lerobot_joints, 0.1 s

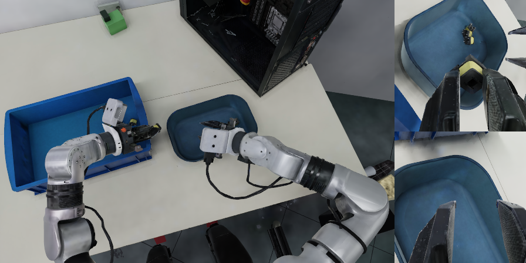R joints -68 -76 67 -18 50 20 11, 352 -87 137, 61 57 -55, 79 -38 49, 28. L joints -73 39 -25 37 -59 69 -42, 380 31 153, 24 -86 -46, -58 -51 64, 14. Camera 118 -9 761, 35 -9 -93, -25 -97 0
{"right_j1.pos": -68.1, "right_j2.pos": -76.2, "right_j3.pos": 66.6, "right_j4.pos": -18.0, "right_j5.pos": 50.0, "right_j6.pos": 20.1, "right_j7.pos": 10.7, "right_grip.pos": 34, "left_j1.pos": -73.2, "left_j2.pos": 38.5, "left_j3.pos": -25.1, "left_j4.pos": 36.6, "left_j5.pos": -58.9, "left_j6.pos": 69.2, "left_j7.pos": -42.0, "left_grip.pos": 18}

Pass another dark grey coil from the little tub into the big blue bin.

{"right_j1.pos": -65.2, "right_j2.pos": -74.8, "right_j3.pos": 62.5, "right_j4.pos": -24.0, "right_j5.pos": 73.1, "right_j6.pos": 34.5, "right_j7.pos": -17.1, "right_grip.pos": 42, "left_j1.pos": -83.7, "left_j2.pos": 42.4, "left_j3.pos": -35.9, "left_j4.pos": 41.7, "left_j5.pos": -47.6, "left_j6.pos": 71.2, "left_j7.pos": -41.9, "left_grip.pos": 0}
